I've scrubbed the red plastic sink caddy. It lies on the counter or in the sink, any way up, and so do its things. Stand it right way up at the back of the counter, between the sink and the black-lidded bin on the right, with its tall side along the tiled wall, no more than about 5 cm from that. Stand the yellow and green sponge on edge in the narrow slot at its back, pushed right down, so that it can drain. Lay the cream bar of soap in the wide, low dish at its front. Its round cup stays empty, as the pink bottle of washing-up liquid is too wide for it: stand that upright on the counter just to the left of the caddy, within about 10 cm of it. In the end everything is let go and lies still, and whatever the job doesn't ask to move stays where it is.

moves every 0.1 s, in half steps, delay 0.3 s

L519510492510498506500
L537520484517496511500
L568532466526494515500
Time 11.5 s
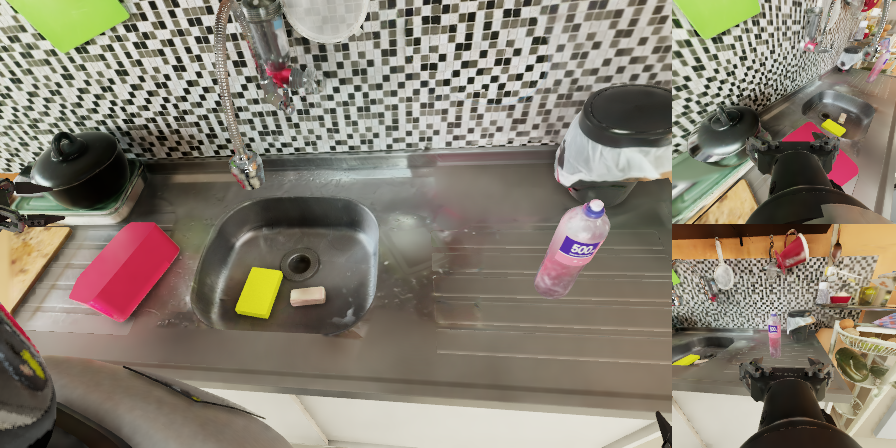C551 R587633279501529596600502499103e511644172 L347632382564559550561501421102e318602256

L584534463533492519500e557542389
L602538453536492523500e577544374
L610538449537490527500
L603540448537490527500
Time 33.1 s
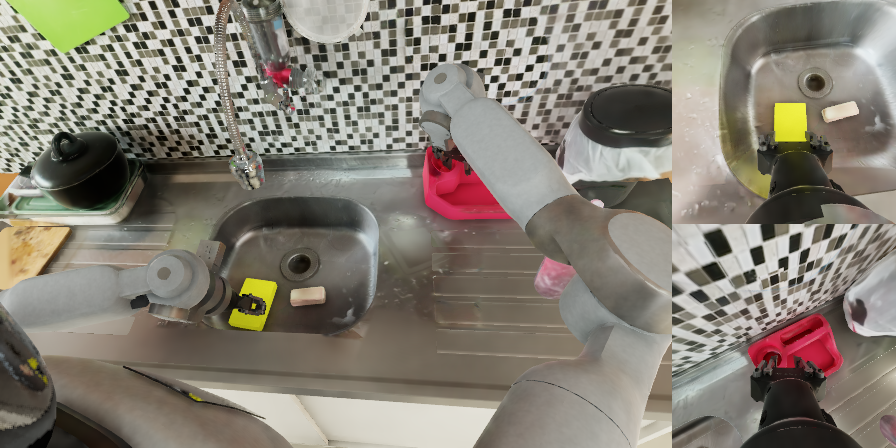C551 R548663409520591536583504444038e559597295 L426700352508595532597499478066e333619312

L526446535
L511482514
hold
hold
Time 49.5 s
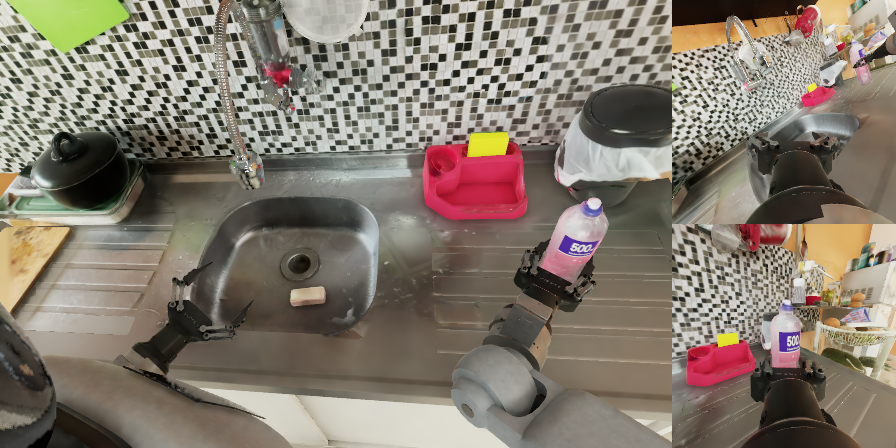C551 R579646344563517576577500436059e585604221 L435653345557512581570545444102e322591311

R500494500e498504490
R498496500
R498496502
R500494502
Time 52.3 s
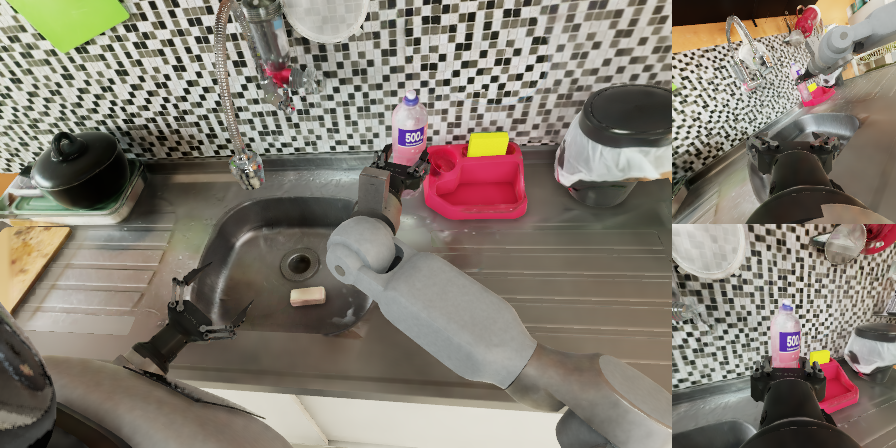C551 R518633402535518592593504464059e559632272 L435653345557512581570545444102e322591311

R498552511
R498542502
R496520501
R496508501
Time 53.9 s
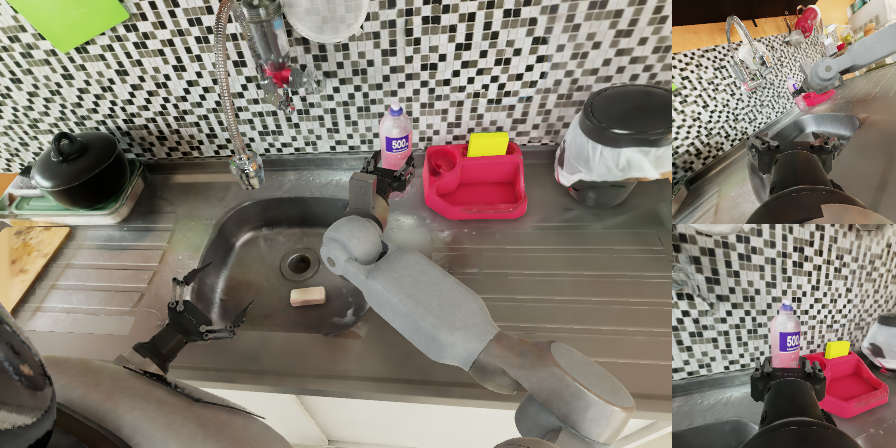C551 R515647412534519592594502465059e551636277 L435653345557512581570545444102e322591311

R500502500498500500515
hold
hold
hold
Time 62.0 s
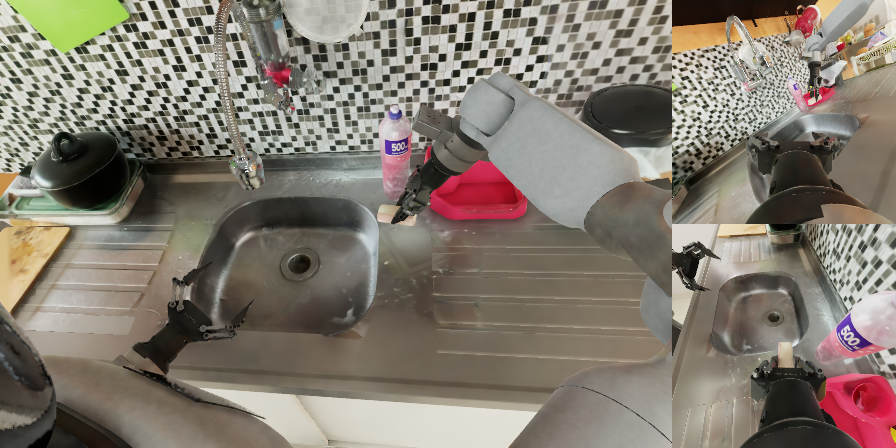C551 R511661381451587510528505596033e568582288 L435653345557512581570545444102e322591311

R631486547504526499490
R632492549504528499490
R605518550503526497490
R581544552503522497490
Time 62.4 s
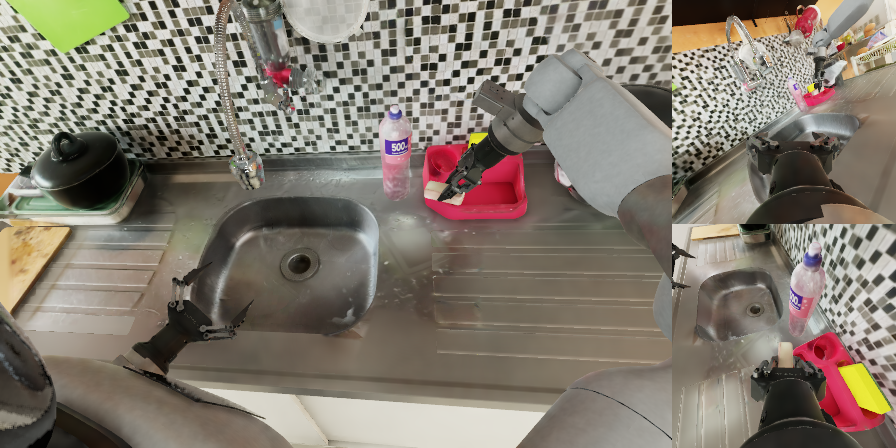C551 R537657389454587519543503590033e569581287 L435653345557512581570545444102e322591311

R539562530502512498490
R515568511
R504554501
R502540500
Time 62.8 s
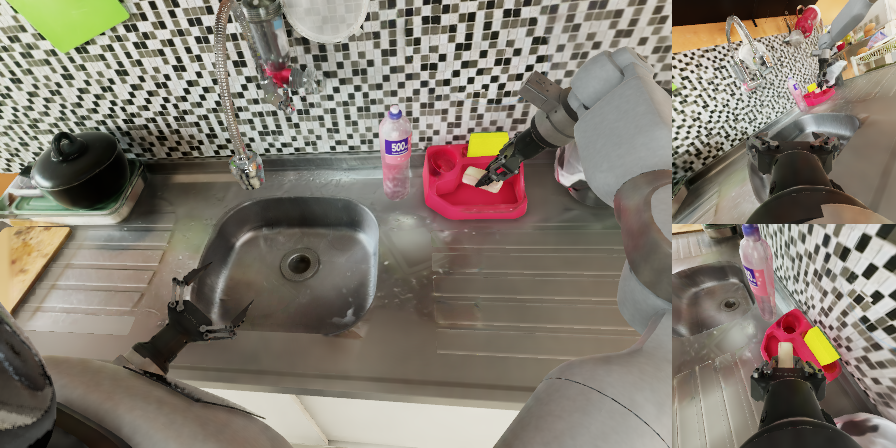C551 R555662399459587528556500583033e564585291 L435653345557512581570545444102e322591311

R502518502
R502506502
R500500502500500500529
R502500502500500500529
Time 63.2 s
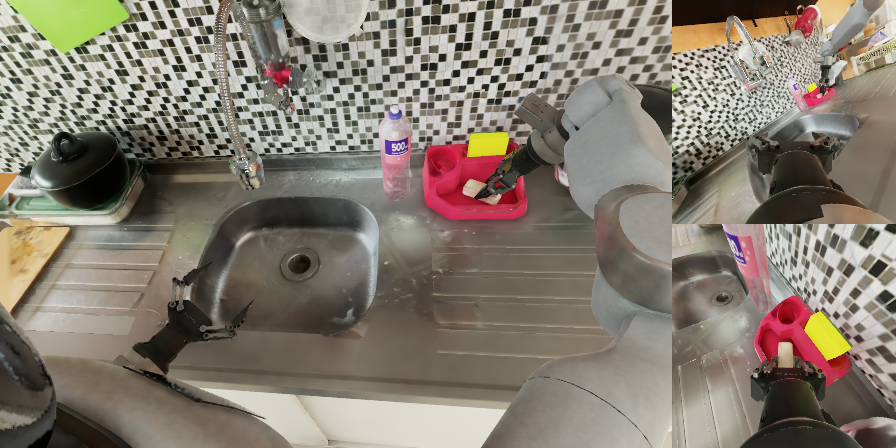C551 R556671399459587528557501582033e562590294 L435653345557512581570545444102e322591311

R502500502500500500526
R500500500500500500510
hold
hold
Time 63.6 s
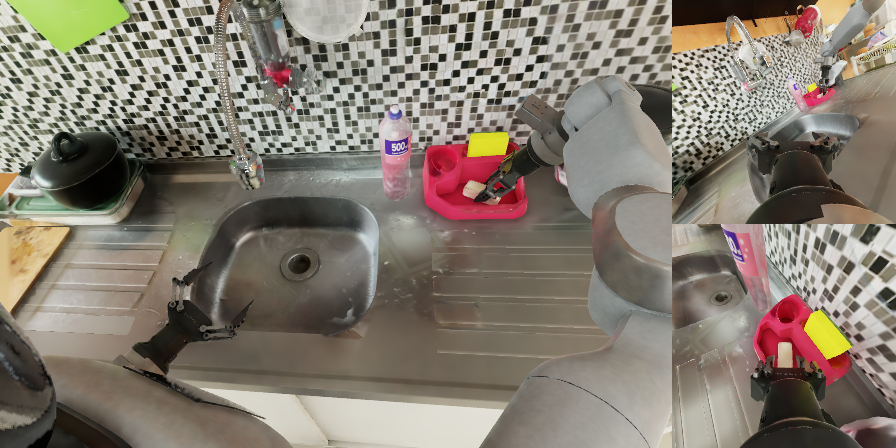C551 R557672399459587528557501582054e561590294 L435653345557512581570545444102e322591311

hold
hold
hold
hold
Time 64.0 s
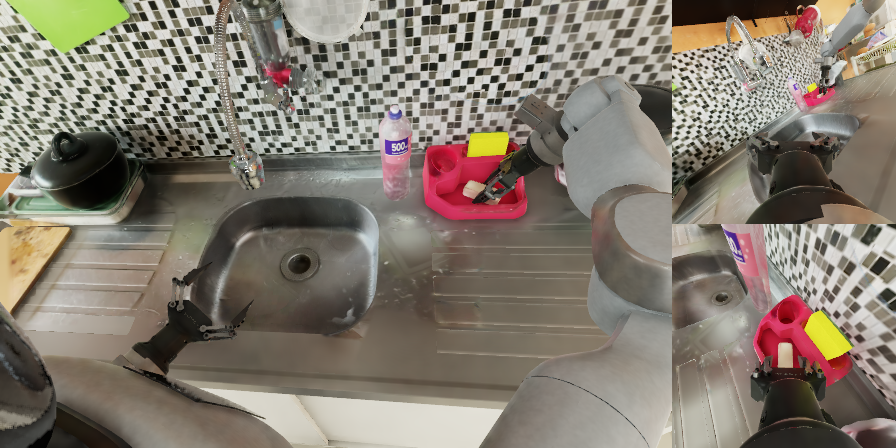C551 R556672399459587528557501582059e562590294 L435653345557512581570545444102e322591311

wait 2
R511480493
R520458487
R533430474
R535416464
R533422446
R524434433
R515456431
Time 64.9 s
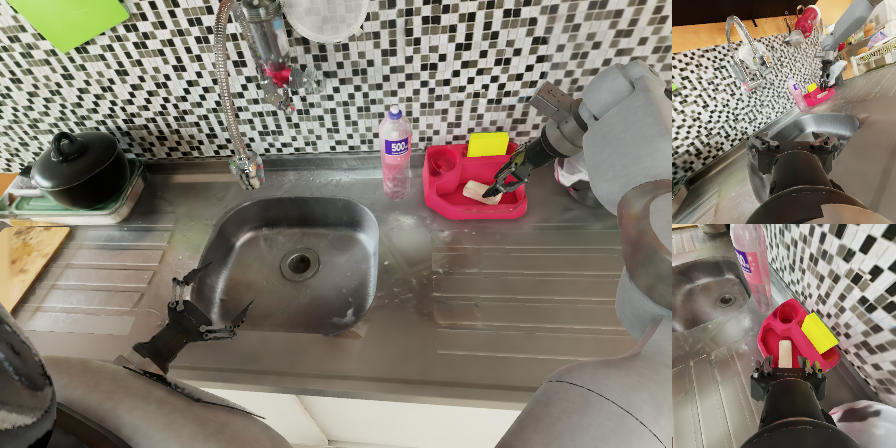C551 R561662396459587528558501582059e566585289 L435653345557512581570545444102e322591311

R507468441
R501484467
R497496488
R496502499
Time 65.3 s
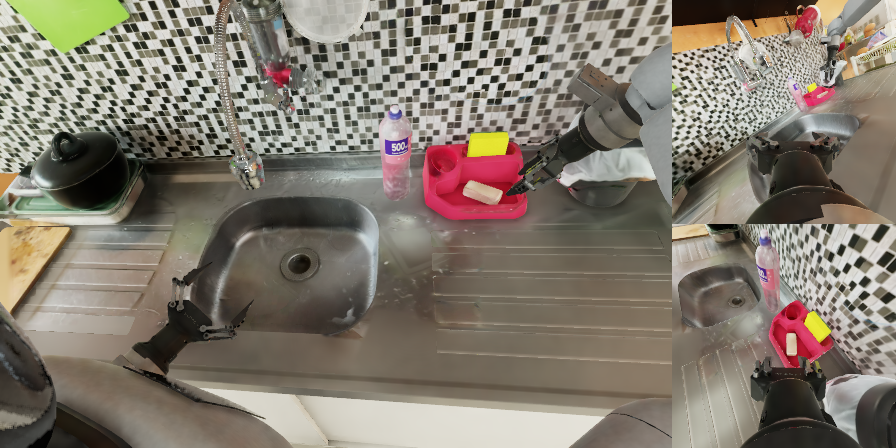C551 R566650383459587528558501582059e577578276 L435653345557512581570545444102e322591311

hold
hold
hold
hold
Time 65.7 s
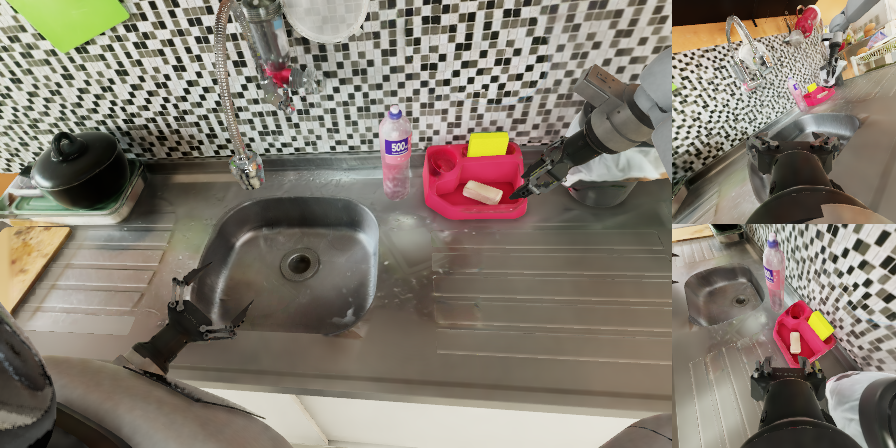C551 R566649381459587528557501582059e579577272 L435653345557512581570545444102e322591311

hold
hold
hold
hold
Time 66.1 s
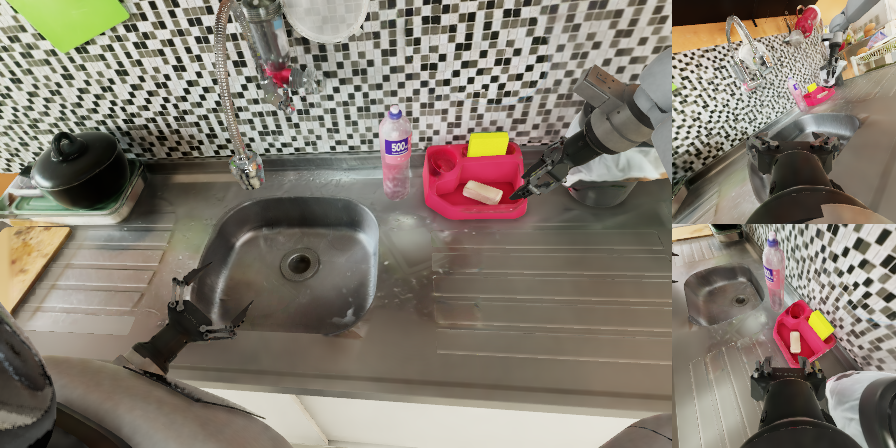C551 R566649381459587528557501582059e579577272 L435653345557512581570545444102e322591311

hold
hold
hold
hold
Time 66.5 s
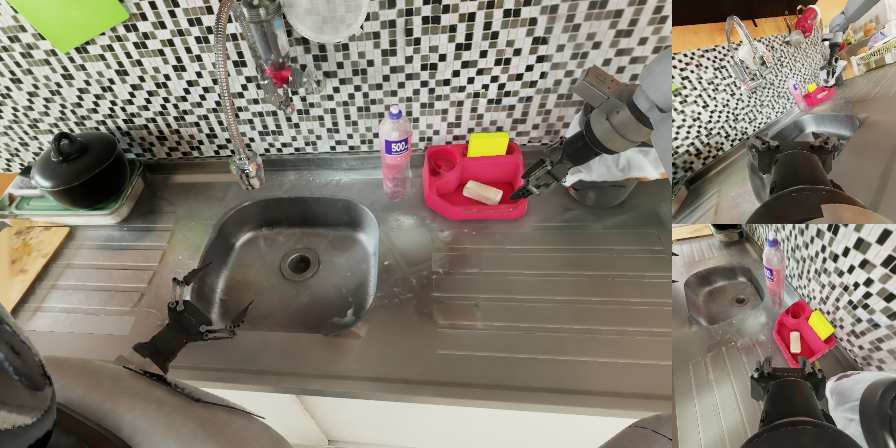C551 R566649381459587528557501582059e579577272 L435653345557512581570545444102e322591311

hold
hold
hold
hold
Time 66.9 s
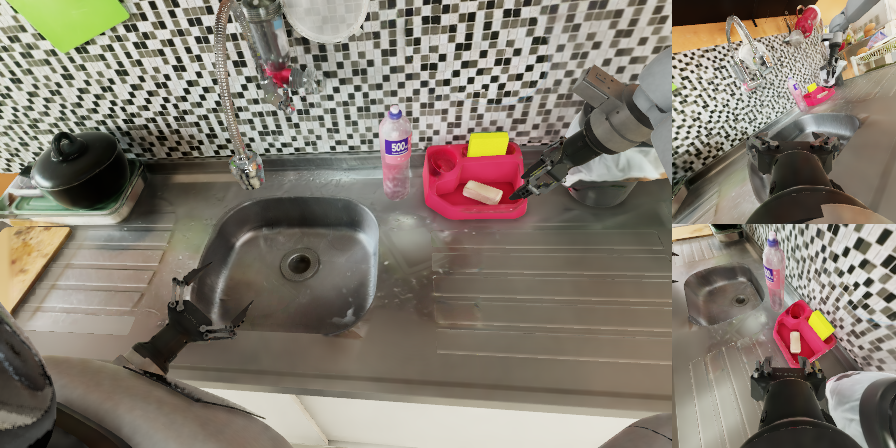C551 R566649381459587528557501582059e579577272 L435653345557512581570545444102e322591311

done
